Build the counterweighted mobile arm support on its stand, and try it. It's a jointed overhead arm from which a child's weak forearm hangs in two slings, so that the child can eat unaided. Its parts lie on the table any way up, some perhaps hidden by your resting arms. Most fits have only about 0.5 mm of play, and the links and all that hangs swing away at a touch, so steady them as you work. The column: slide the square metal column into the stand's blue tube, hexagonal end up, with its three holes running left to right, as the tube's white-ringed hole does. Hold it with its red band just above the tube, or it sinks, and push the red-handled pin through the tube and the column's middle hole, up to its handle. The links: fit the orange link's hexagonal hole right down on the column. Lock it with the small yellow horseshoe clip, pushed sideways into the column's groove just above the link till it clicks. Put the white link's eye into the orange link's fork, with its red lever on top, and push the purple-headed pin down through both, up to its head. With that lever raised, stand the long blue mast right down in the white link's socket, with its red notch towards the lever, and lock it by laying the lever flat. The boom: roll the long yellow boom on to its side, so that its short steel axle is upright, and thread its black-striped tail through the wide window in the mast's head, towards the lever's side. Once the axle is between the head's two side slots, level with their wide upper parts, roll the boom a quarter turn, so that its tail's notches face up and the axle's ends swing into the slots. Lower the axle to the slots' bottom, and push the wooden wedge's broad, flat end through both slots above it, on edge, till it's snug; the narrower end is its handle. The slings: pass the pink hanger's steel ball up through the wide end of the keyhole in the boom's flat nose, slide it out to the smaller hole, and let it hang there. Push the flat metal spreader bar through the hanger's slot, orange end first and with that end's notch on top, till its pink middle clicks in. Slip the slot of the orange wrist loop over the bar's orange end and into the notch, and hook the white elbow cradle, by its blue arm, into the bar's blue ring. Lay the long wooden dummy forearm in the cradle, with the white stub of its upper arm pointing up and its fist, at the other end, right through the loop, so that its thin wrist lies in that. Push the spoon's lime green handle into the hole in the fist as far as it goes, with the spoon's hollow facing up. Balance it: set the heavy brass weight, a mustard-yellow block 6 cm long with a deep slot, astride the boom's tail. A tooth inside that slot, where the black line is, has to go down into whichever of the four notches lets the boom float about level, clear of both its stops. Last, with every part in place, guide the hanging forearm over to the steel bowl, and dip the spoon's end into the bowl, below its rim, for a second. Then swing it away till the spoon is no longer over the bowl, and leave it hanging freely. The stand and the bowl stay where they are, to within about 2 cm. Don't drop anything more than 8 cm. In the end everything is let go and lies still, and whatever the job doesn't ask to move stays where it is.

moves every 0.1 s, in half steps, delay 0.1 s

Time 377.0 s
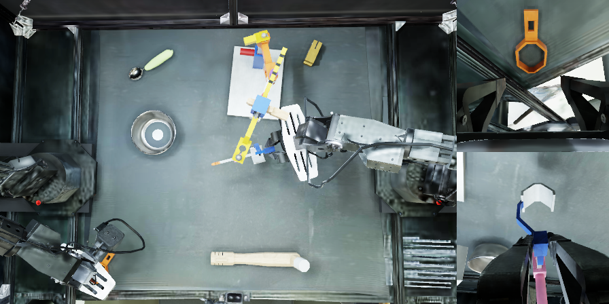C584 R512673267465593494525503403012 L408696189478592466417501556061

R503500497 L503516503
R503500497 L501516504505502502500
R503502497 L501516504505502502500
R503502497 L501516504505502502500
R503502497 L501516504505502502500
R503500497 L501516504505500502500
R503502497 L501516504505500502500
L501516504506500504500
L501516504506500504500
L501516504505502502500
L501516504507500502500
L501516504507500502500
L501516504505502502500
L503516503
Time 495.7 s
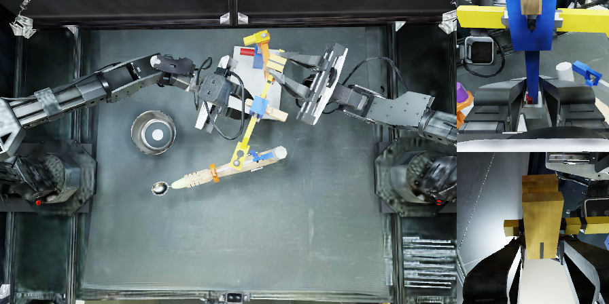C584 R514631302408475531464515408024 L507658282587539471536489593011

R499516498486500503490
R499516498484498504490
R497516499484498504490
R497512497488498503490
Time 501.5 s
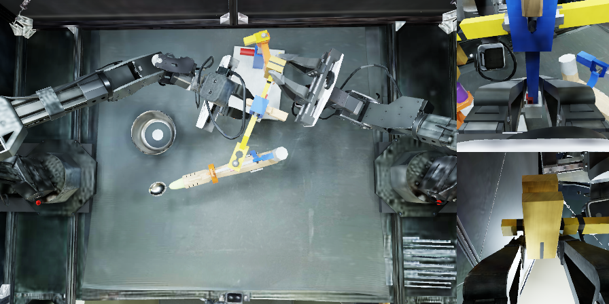C584 R514635303410475535464501407024 L507658282587539470536489593011

L496500500
L497500497
L497500497
L497498497
L496498500
L496498500
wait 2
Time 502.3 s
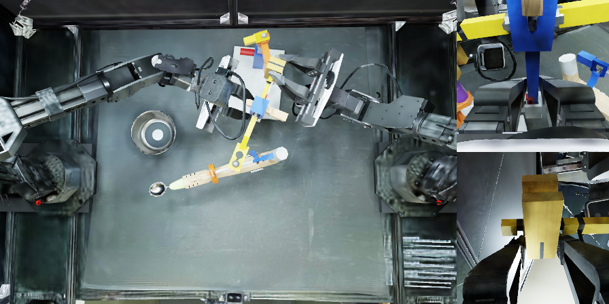C584 R514635303409475534464501407024 L507658282587539471536489593011

hold
hold
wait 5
R500500500500502500524
R500500500500502500524
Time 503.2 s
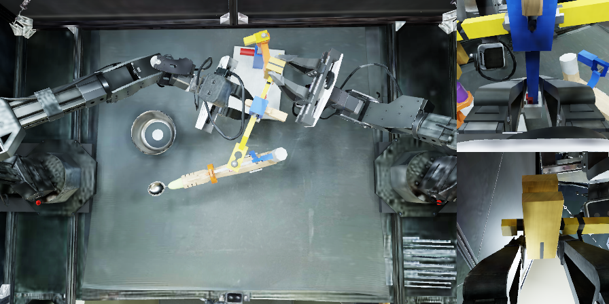C584 R514635303409475534465501407025 L507658282587539471535489593011

R498502501502500499519
R499500496
hold
R499494496
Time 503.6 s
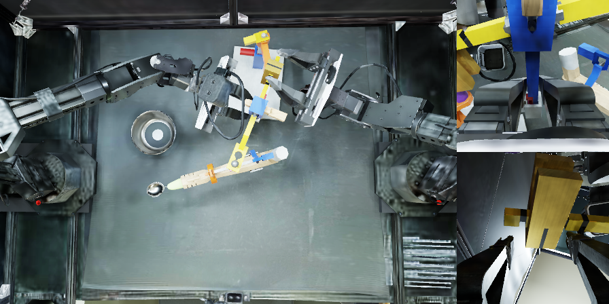C584 R514636303409476535464502407046 L507658282587539471536489593011

R499496498
R499496498
R501494497
R501494497
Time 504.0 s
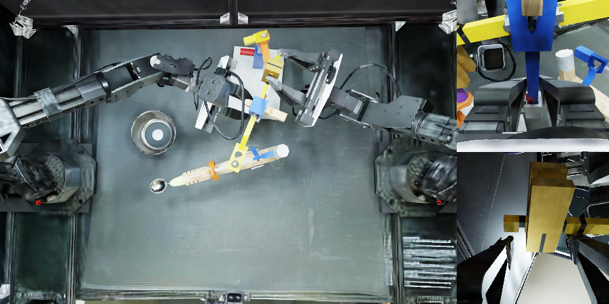C584 R514636303409476535464502407046 L507658282587539471536489593011

R501494497
R501494497
R499496498
R501494497
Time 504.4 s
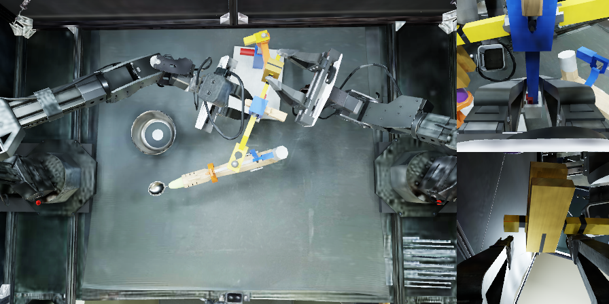C584 R514636303409476535464502407046 L507658282587539471536489593011

hold
hold
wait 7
R500490500
R500484500
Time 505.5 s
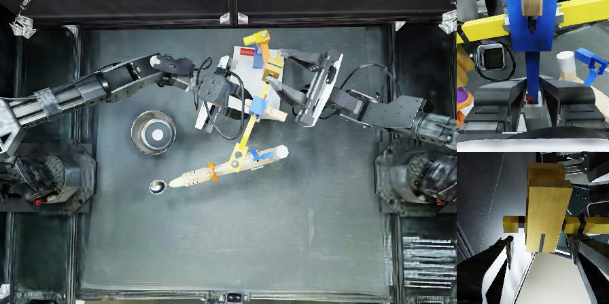C584 R514635303409475534464502407046 L507658282587539471536489593011

R507482497
R516482496
R521492494
R523502493
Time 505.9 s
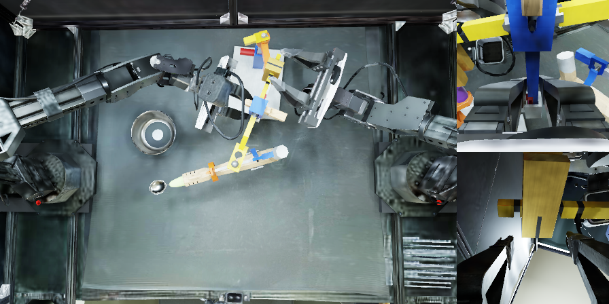C584 R515632302409475533465503406046 L507658282587539471536489593011

R523508499
R522506500
R518506502
R516504502
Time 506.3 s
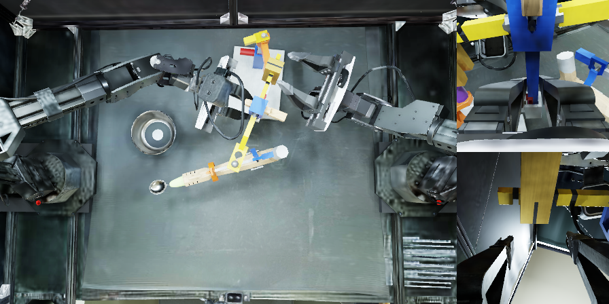C584 R519632300409475533465503406046 L507658282587539471536489593011

R515506500
R515506500
R512506504
R506506504
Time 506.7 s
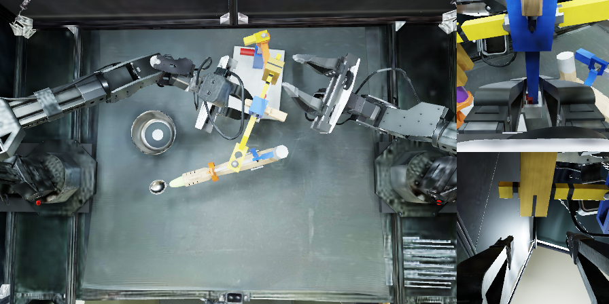C584 R521632299409475533465503406046 L507658282587539471536489593011

R505506507
R502506506
R502506506
R503506507
R502506506
R503506507
R503506507
R502506506
R502506506
R502506506
R502506506
R502506506
R502504506
R517528495500498494510 L500502500500500500526
R533552485501496487510 L500502500500500500526
R534552482501496487506 L500502500500500500520
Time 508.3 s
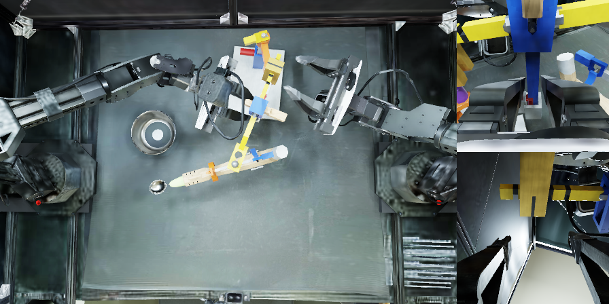C584 R523635298408477532466504406052 L507658282587539471535490593025

R533556480503494486500 L496502501
R534566476504490483500 L494502502
R529560482502492484500 L495504504
R523568478500486483500 L480500510
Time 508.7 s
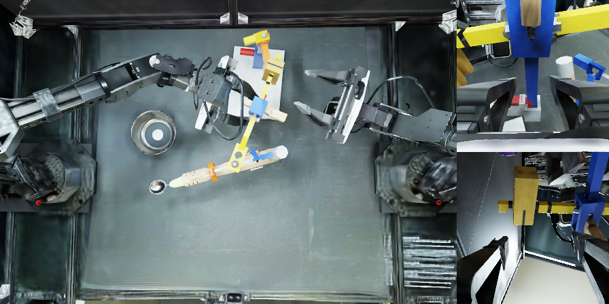C584 R529644294405483527471509405055 L507657281588538470536490593036

R519576471501480480500 L465496514
R513560480499484486500 L466500518
R508554476497480486500 L451500528501494504500
R500558468495474487500 L435496532501494504500
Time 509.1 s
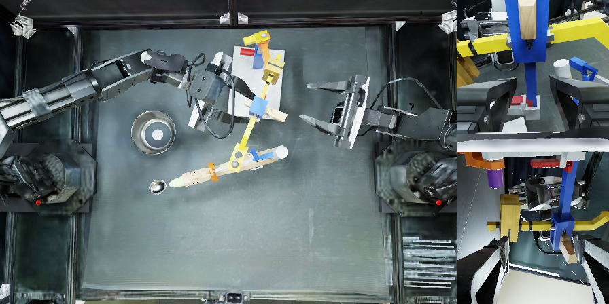C584 R531653290402491517482513402055 L504653282588537470536488592036

R501550476494480490500 L443498529500494504500
R500542472493480492500 L440496532501490504500
R498538468493478492500 L433494533501486504500
R496538467493478492500 L430492536501484502500
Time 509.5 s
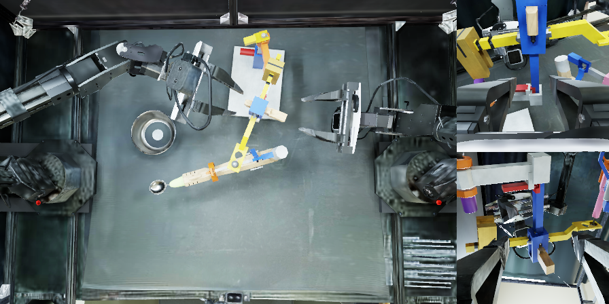C584 R531660284400496503497512401055 L495648286590536474533485593036

R495534465493478494500 L428492541501480502500
R494532464491478495500 L426492542503478501500
R494530464491476495500 L424492543503478501500
R495530461491476495500 L424492543503476501500
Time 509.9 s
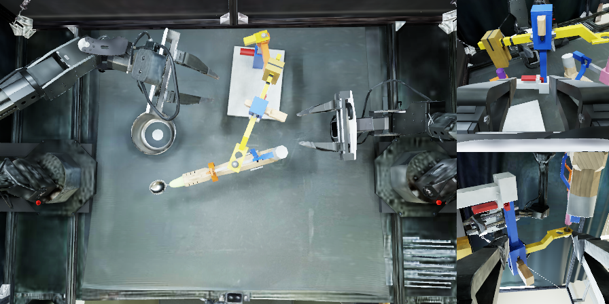C584 R531665278401500489511507401055 L484641291593533484523481595036

R496526463492480497500 L429494543503476501500
R496524467492482497500 L436498538503480501500
R495518472494486496500 L449508533501484502500
R497514482497490497500 L457514528499486503500
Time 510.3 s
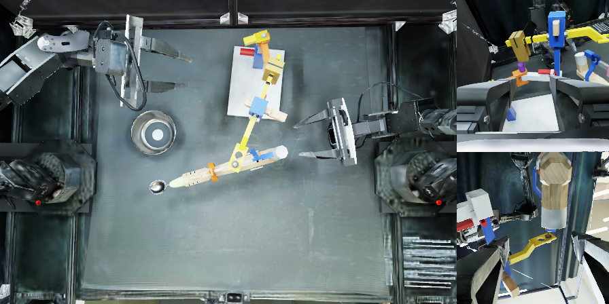C584 R530669272402501478522503403055 L473635297595530496511477597036

R499510486497492497500 L464516523499486503500
R498510490497494499500 L469518521497488503500
R497508493 L474520521498490505500
R497508493497496499500 L478522520498490505500
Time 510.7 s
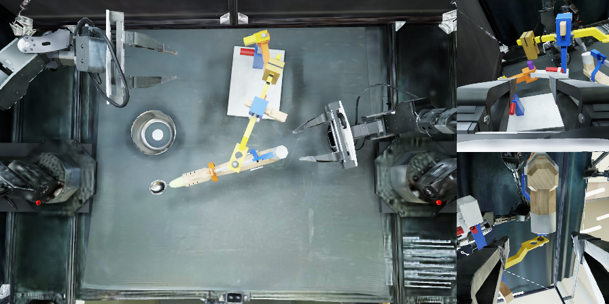C584 R530670270403501474526502403055 L468632299596528502506474596036

R498506494 L480524519496492506500
R498506494 L481526518496492506500
R498506494 L480528519496492506500
R497506497 L481528516495492504500
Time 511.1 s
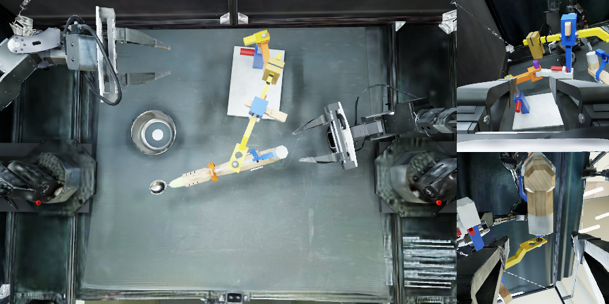C584 R530670270404501473527501404055 L465631300596527505502472596036

R497506497 L484530515493494505500
R499506496 L491532514494494507500
R499504498 L494532511494496507500
R499506498 L496532510494496507500
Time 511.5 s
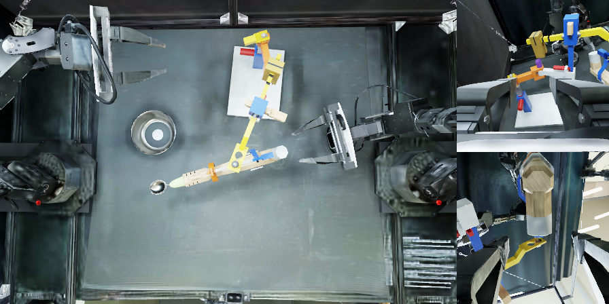C584 R530670269404501473527501404055 L464630301596527507501472596036

R497504499 L496534510494496507500
R497504499 L494534511494496507500
R499506498 L496536510492496507500
R499506498 L496534510491496506500
R497504499 L496534510494498507500
R497504499 L495534509494498507500
R497504499 L496534510494496507500
R497504499 L496534510494496507500
R499506498 L496534510492496507500
R499506498 L497534510492498507500
R497504499 L494542513492496507500
R497504499 L493552516488496509500
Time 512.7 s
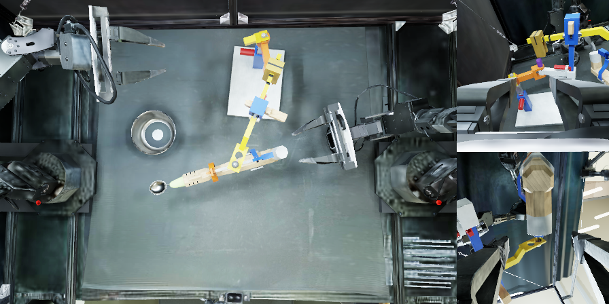C584 R530670269404501473527501404055 L464630301596527508500472596036

R499506498 L494558517489496511500
R499506498 L493556520489496511500
R497504499 L493550516490496508500
R497506499 L493542514492496507500
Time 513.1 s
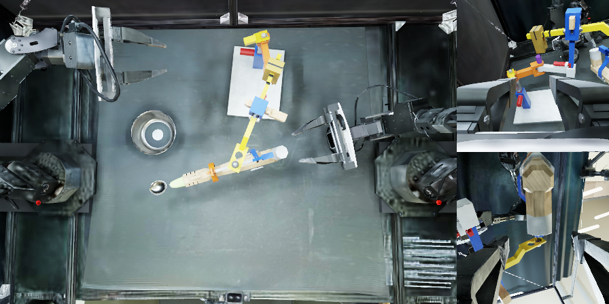C584 R530670269404501473527501404055 L464633302596529508500474596036

R499504498 L496528510494496507500
R499504498 L497520508495498504500
R497504499 L498514505
R497504499 L498510505499498503500
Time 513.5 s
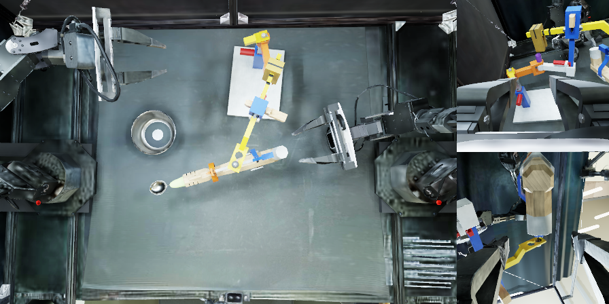C584 R530670269404501473527501404055 L463633302595529508500474597036

R499504498 L498512507
R497504499 L500518506
R499506498 L499522509495498504500
R499506498 L500524511495498504500
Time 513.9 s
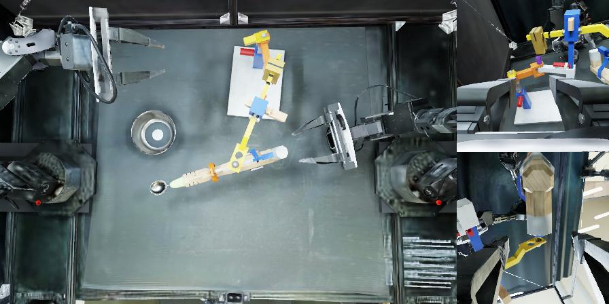C584 R530670269404501473527501404055 L463631301596528508500473596036

R499504498 L501524508495498504500
R497504499 L501524508495498504500
R497504499 L499524509496498506500
R499506498 L499526509496498506500
R499506498 L499524509496498506500
R499504498 L501524508495498504500
R497504499 L502526510496498506500
R497504499 L500524511495498504500
R499506498 L501524508495498504500
R477508492497496497500 L501524508496498506500
R461510488497494497500 L499526509496498506500
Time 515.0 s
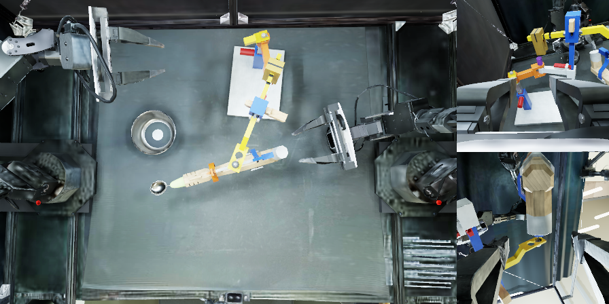C584 R530670269404501473527501404055 L463631301596527508499473596036

R461510488497494497500 L499524509496500506500
R463510489 L499526509495498504500
R467508494 L501524508495498504500
R469508493 L501524508495498504500
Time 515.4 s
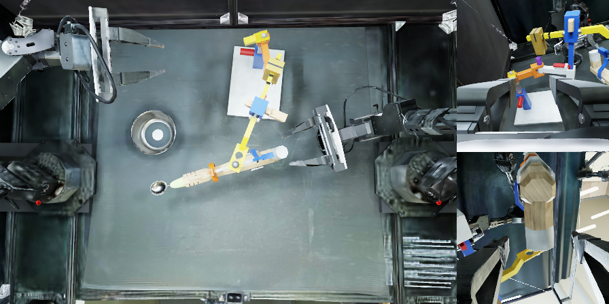C584 R524671267405501470530500405055 L463631301596527508500473596036

R476506494 L499526509496498506500
R479506495 L499524509496498506500
R481506495 L499526509496498506500
R481506495 L499524509496498506500
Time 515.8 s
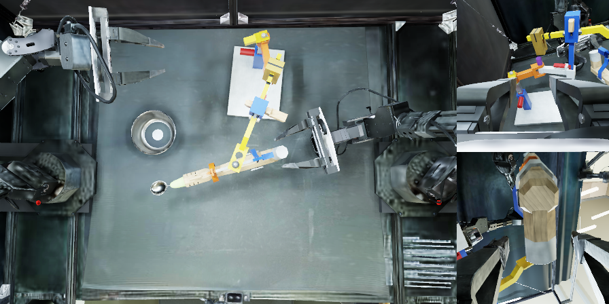C584 R520671266405501470530500405055 L463631301596527508500473596036

R481506495 L499524509496498506500
R483504496 L502526510495498504500
R487504499 L502524510495498504500
R491506499 L501526508493498505500
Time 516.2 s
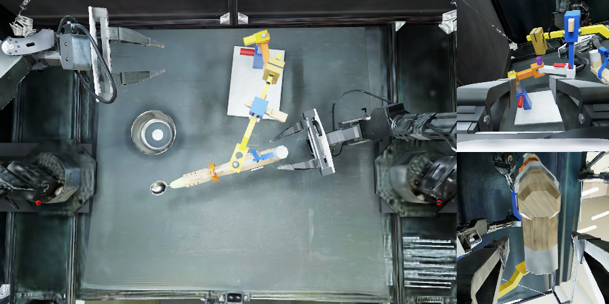C584 R517671265405501470530500405055 L463631301596527508500473596036

R494506500 L499526509496498506500
R496506500 L499526509496498506500
R497506497 L499526509496498506500
R497504497 L499526509496498506500
R497506499 L499526509496498506500
R497506499 L501526508496498506500
R496506500 L501526508496498506500
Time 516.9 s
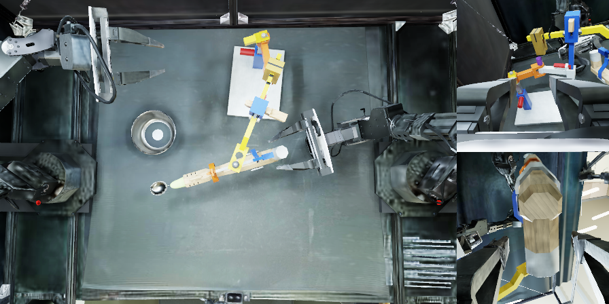C584 R517671265405502470530500405055 L463631301596528508500472596036

R496506500 L501524508495500504500
R497504499 L501522508495500504500
R497504499 L500520506495500504500
R497504499 L500518506
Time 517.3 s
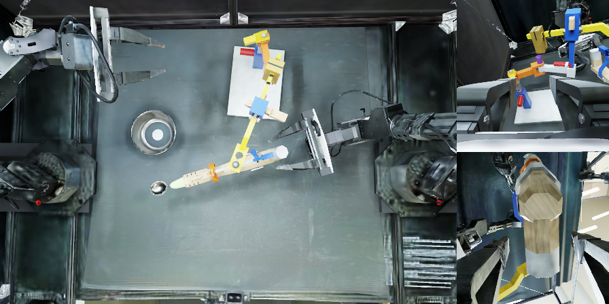C584 R517671265405502470530500405055 L463632302596528508500473596036

R497504499 L500518506
R497504499 L500518506
R497504499 L500518506
L500516506
L500510504
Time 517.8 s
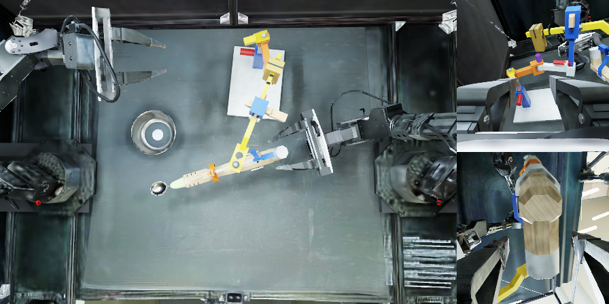C584 R517672265405502470530500405055 L463633302595529508500474596036

L499506503
L499504503
L499504503
L499504503
L499504503
L499504503
L499504503
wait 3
R500500500500498500460
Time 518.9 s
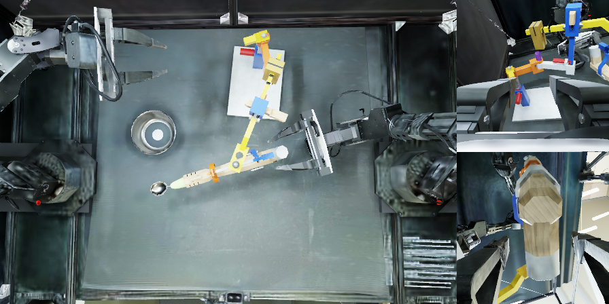C584 R517672265405502470530499405055 L464634302595530507501474597036

R500500500500498500460
R498500501500500500460
R499500503500500500473
R499500503500500500473
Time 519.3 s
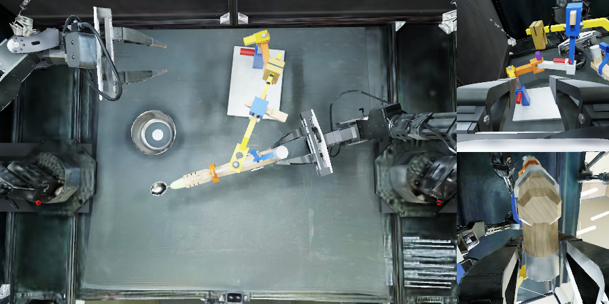C584 R516672265405502469531499405028 L463634302595530508500474597036

R499500503500500500473
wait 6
R499500503500502500490
R497500503
R492500501500504500490
R488500503501506502490
R482500503501508502490
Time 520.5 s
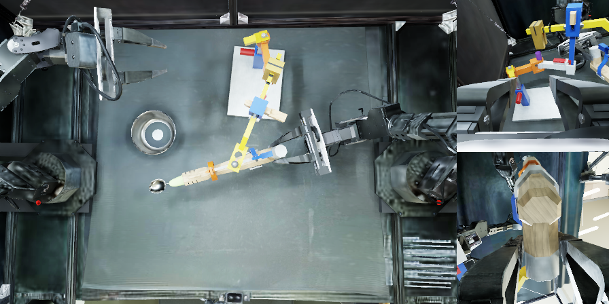C584 R516672266404502471529499404028 L463634302595530508500475597036

R480498504501510502490
R476498505500512500490
R473498508502512499490
R471496509502514499490
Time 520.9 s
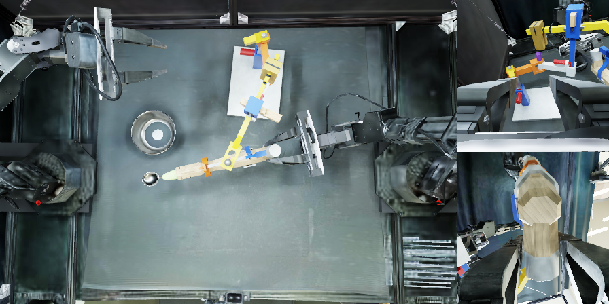C584 R512672266403502476524498403028 L463634302595530508500475597036

R473494513502514499490
R477490513502514495490
R481482516503516492490
R486474519504516488490
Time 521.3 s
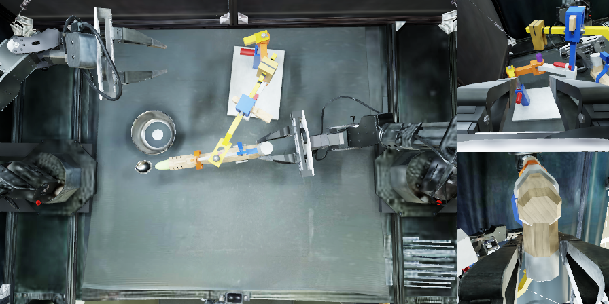C584 R508673268401506485515499401028 L463634302595530508500474597036

R488472518501516487490
R490470519500516485490
R492470518502516484490
R492472518500516485490
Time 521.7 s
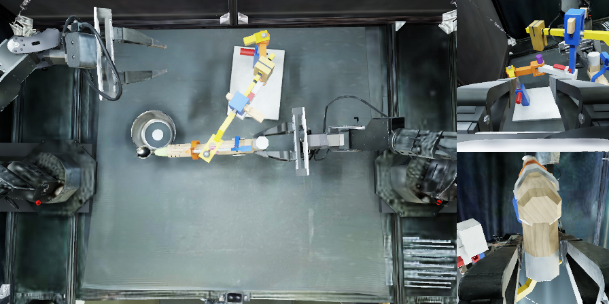C584 R506670271402516494506498400028 L463634302595530508500474597036

R492474518501514487490
R491476516501512491490
R489478515500512494490
R491482510499508498490
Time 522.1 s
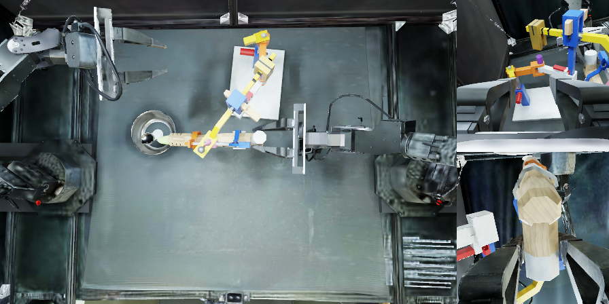C584 R505667274403526502498498400028 L463634302595530508500474597036

R492484507500506500490
R490484508501506502490
R490486508
R492486507
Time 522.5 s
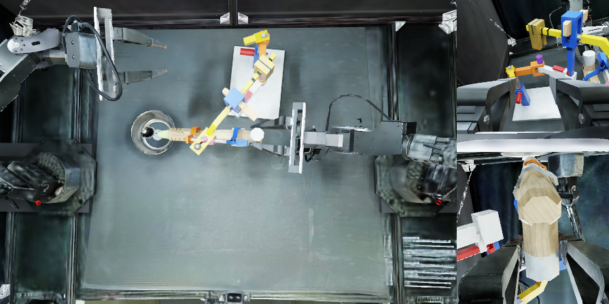C584 R504667275404528506493497400028 L463634302595530508500474597036

R495488504
R494490502
R497490503
R497490503
R497490503
R496490501
R497490503
R497490503
R496490501
R496490501
R496490501
R496490501
R496490501
R497490503
R496490501
R492486501500500496490
R486484501500500489490
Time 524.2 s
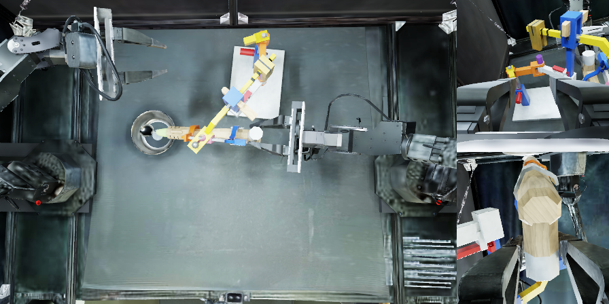C584 R503666276404528506493497400028 L463634302595530508500474597036

R482478498499500487490
R480476497502500488490
R479476495502500488490
R480476497502500488490
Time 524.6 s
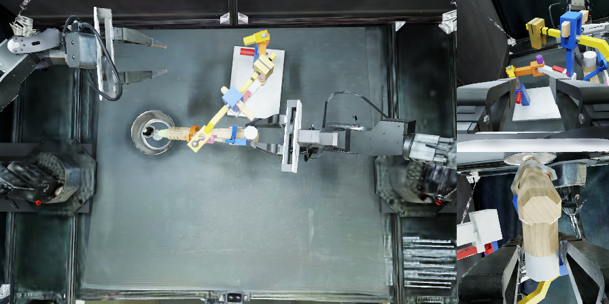C584 R500665276407537506492497400028 L463634302595530508500474597036

R484478498503500490490
R487478499504500494490
R492484501
R494486500
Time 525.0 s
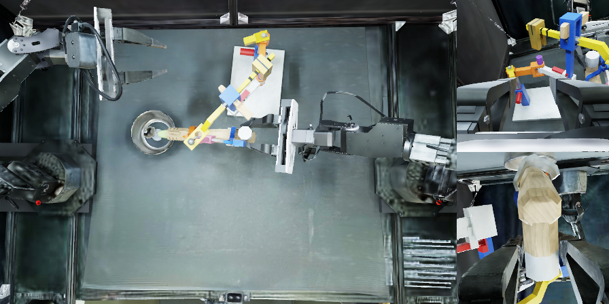C584 R498664275410543507491497400028 L463634302595530508500474597036

R496488501
R496488501
R497488499
R497488499
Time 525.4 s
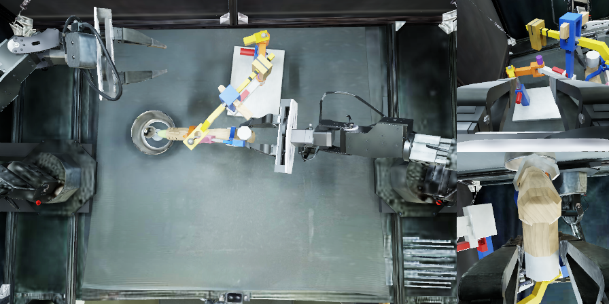C584 R497664275410543507491498400028 L463634302595530508500474597036

R497488499
R497488499
R498488501
R497488499
R497488499
R498488501
R496488501
R496488501
R497488499
R497488499
R496488501
R496488501
R496486501
R497488499
R496488501
R497488499
R496488501
R496488501
R496488501
R497488499
R500488500502498506490
R504490499501498508490
R507494497502500510490
R514500497502500510490
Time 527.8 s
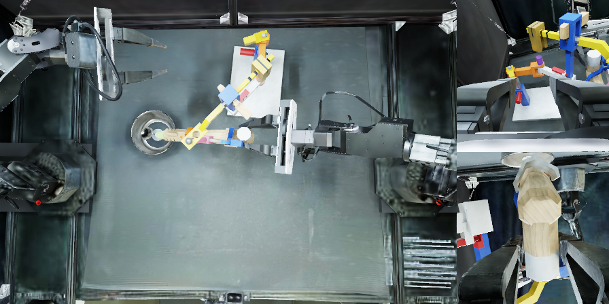C584 R497663275409541506493498400028 L463634302595530508500474597036

R514502499503500512490
R516502498501500514490
R518504497501500514490
R521508498501498514490
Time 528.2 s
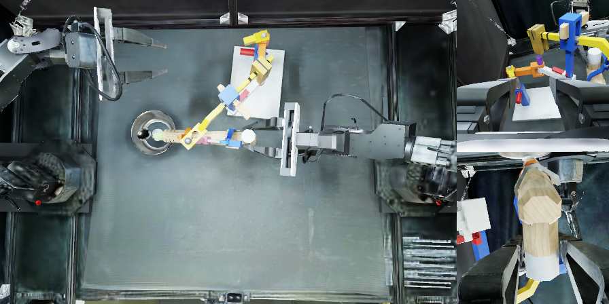C584 R499663273406533506494499400028 L463634302595530508500474597036

R523512499501496513490
R525514499501494513490
R525512499502494510490
R526512496502492510490
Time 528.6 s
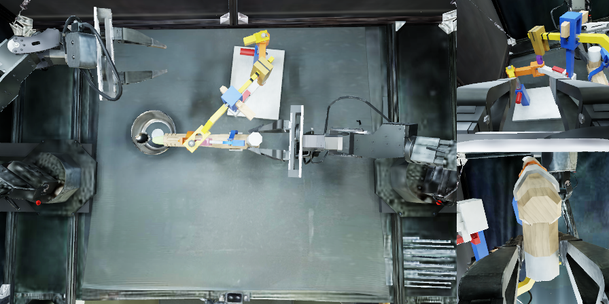C584 R503664272403525502497498400028 L463634302595530508500474597036

R526514494501490508490
R526514494501488508490
R526514494499486509490
R525514492499486509490
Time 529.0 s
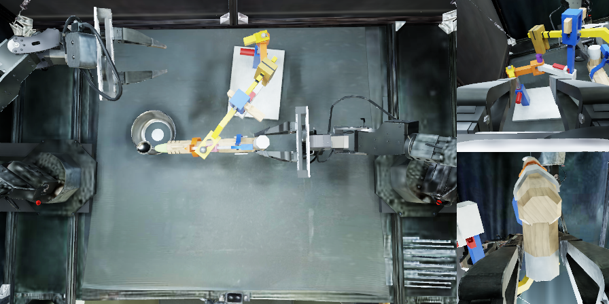C584 R507665270402519495505499400028 L463634302595530508500474597036

R524514490499486509490
R524514490499486509490
R524514490499486509490
R522512491499486509490
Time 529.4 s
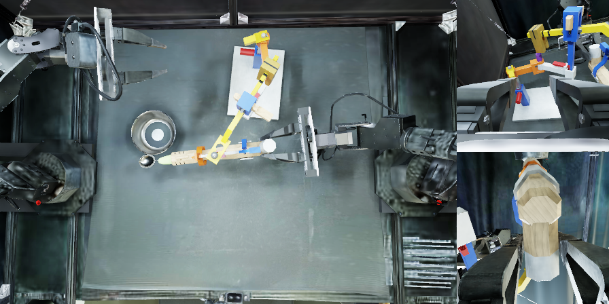C584 R509667269402514487513499401028 L463634302595530508500474597036

R522514491499486509490
R522514491499488509490
R520512490499488509490
R514508492500492504490
